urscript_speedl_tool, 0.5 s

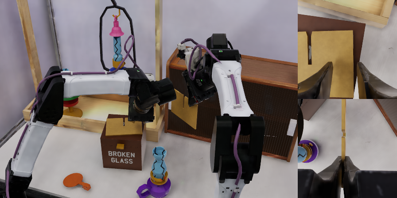R 128 590 874, -40 71 58, 82 0 57, 4. L -36 712 946, -11 67 74, 99 10 6, 30. Camera 884, 0 55 83, 100 0 0

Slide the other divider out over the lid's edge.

speedl(in_tool([0.000, 0.000, 0.000, 0.00, 0.00, 0.00]), a=5) # right
rq_move(255) # right
speedl(in_tool([-0.008, 0.001, 0.006, 0.00, 0.00, 0.00]), a=5) # left
rq_move(165) # left
